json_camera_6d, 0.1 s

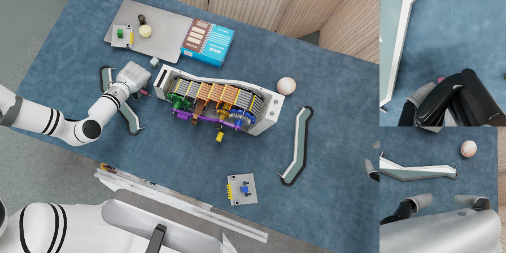R 447 69 535, -24 -32 92, 31 -92 -25, 31, tips 3 97 124, -7 125 146, -14 81 85, -30 80 74, -46 82 66. L -171 -132 791, 14 33 93, 47 -85 22, 23, tips 8 97 120, 27 118 144, 22 86 74, 40 82 70, 57 84 62. Camera 751, 1 -25 -97
{"right": {"position": [0.447, 0.069, 0.535], "rotation": [-0.922, -0.224, -0.316, 0.308, -0.919, -0.246], "gripper": 0.031, "thumb": [0.003, 0.097, 0.124], "index": [-0.007, 0.125, 0.146], "middle": [-0.014, 0.081, 0.085], "ring": [-0.030, 0.080, 0.074], "little": [-0.046, 0.082, 0.066]}, "left": {"position": [-0.171, -0.132, 0.791], "rotation": [-0.871, -0.407, 0.275, 0.470, -0.853, 0.225], "gripper": 0.023, "thumb": [0.008, 0.097, 0.120], "index": [0.027, 0.118, 0.144], "middle": [0.022, 0.086, 0.074], "ring": [0.040, 0.082, 0.070], "little": [0.057, 0.084, 0.062]}}

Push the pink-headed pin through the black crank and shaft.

{"right": {"position": [0.447, 0.069, 0.535], "rotation": [-0.922, -0.223, -0.316, 0.307, -0.919, -0.247], "gripper": 0.034, "thumb": [0.003, 0.097, 0.124], "index": [-0.008, 0.125, 0.146], "middle": [-0.014, 0.081, 0.085], "ring": [-0.030, 0.080, 0.074], "little": [-0.046, 0.082, 0.067]}, "left": {"position": [-0.170, -0.128, 0.796], "rotation": [-0.869, -0.409, 0.278, 0.473, -0.851, 0.229], "gripper": 0.023, "thumb": [0.008, 0.098, 0.120], "index": [0.027, 0.118, 0.143], "middle": [0.022, 0.086, 0.074], "ring": [0.040, 0.082, 0.070], "little": [0.057, 0.084, 0.062]}}
